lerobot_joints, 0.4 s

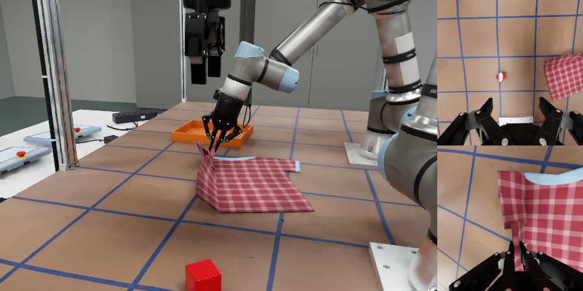R joints 109 -71 113 -154 -91 -270, 544 -51 98, 32 10 -94, -89 -30 -34, 12. L joints -70 -79 -97 -93 90 20, 438 392 359, 0 0 -100, 1 -100 0, 88. Camera 276 967 441, 23 -92 -31, -97 -24 1
{"right_j1.pos": 108.8, "right_j2.pos": -70.6, "right_j3.pos": 113.3, "right_j4.pos": -153.6, "right_j5.pos": -90.7, "right_j6.pos": -269.7, "right_grip.pos": 13, "left_j1.pos": -69.7, "left_j2.pos": -79.3, "left_j3.pos": -96.8, "left_j4.pos": -93.4, "left_j5.pos": 89.8, "left_j6.pos": 20.1, "left_grip.pos": 100}

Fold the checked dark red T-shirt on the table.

{"right_j1.pos": 108.7, "right_j2.pos": -69.7, "right_j3.pos": 135.6, "right_j4.pos": -192.8, "right_j5.pos": -90.4, "right_j6.pos": -270.0, "right_grip.pos": 0, "left_j1.pos": -69.7, "left_j2.pos": -79.3, "left_j3.pos": -96.8, "left_j4.pos": -93.4, "left_j5.pos": 89.8, "left_j6.pos": 20.1, "left_grip.pos": 100}
